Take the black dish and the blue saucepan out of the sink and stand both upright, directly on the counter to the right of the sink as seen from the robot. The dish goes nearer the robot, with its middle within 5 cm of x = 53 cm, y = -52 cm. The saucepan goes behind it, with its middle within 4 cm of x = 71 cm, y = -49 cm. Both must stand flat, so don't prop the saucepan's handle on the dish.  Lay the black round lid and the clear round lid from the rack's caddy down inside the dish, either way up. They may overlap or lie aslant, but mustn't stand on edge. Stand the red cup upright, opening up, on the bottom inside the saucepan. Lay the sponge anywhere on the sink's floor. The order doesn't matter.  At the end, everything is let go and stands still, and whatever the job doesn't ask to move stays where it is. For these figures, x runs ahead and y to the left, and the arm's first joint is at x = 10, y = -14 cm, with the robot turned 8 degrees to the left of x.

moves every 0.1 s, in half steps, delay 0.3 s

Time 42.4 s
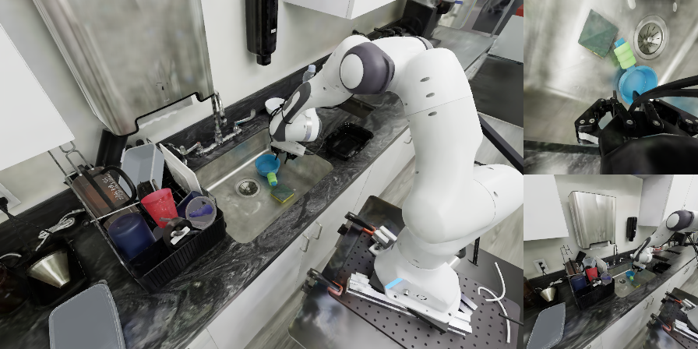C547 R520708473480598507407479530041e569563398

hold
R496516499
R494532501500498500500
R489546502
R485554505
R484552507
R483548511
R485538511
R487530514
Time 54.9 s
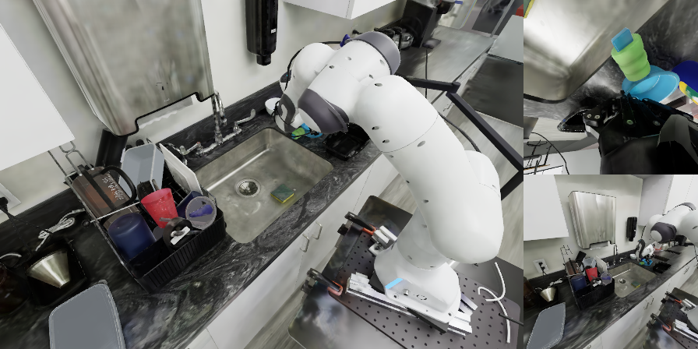C547 R561683491543588521491481598005e543563378

hold
R503502497
R501502496
hold
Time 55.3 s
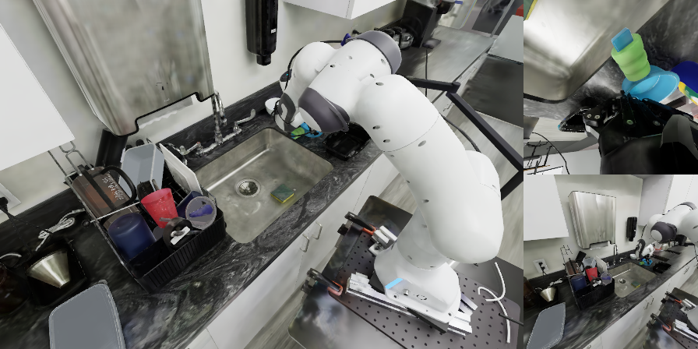C547 R560683491543588521491481598005e543563378

hold
hold
hold
hold
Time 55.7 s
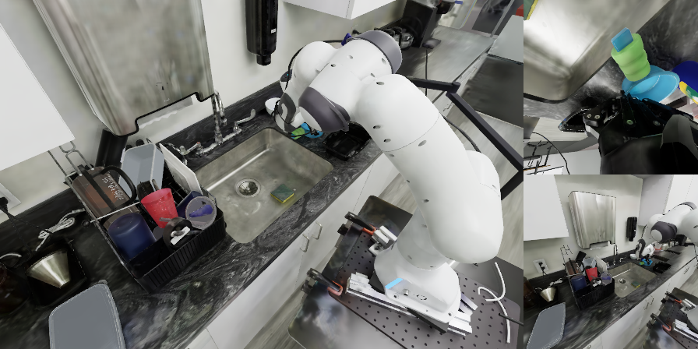C547 R560683491542588521492481598005e543563378

R500498500500500500534
R500500500500500500534
R500500500500500500533
R502500500500500500525
R502502500500500500517
R502502500500500500509
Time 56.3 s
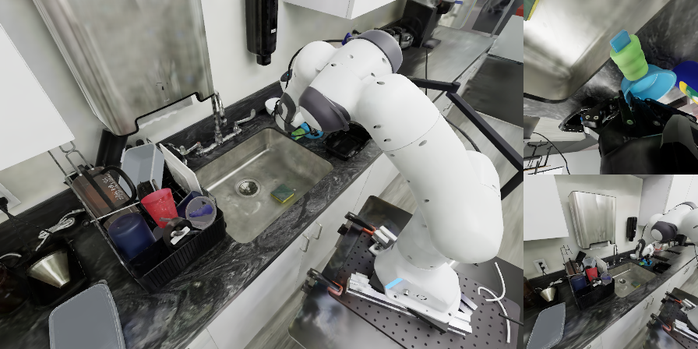C547 R560683491542588521492481598018e543562378

hold
hold
hold
hold
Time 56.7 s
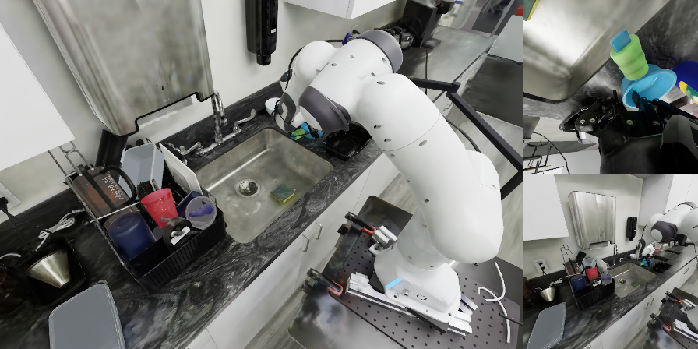C547 R560683491542588521492481598039e544562377

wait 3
R491480496
R479460492
R460440477498492500500
R445424460494486501500
R437428442492480500500
R437436429489478502500
R441446422490478500500
R448452419490480500500
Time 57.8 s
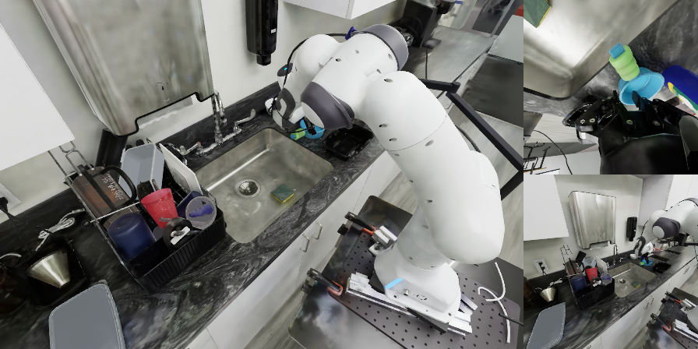C547 R554677490540589522488481597039e544558374

R450454420488476499500
R449456422487472501500
R449456422485466503500
R449456422483462503500
